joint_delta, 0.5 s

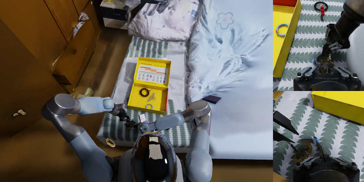R joints 18 70 -88 111 131 7 56, 361 78 31, 34 28 -90, 31 -93 -18, 3. L joints -62 -52 131 -108 -68 2 28, 373 131 112, -6 -45 -89, -100 3 5, 17. Camera -14 37 1267, 50 3 -87, 2 -100 -2

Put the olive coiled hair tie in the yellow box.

R500500500500500500500497 L507534545464653448465503
